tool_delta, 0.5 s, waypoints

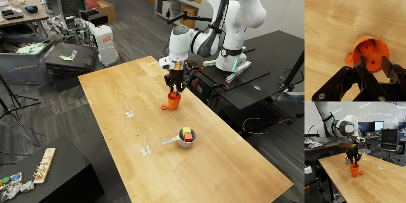R 117 645 765, 0 100 0, 75 0 -66, 35. Camera 755, -1 68 73, 100 1 0

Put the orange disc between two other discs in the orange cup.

R500500520500500500465
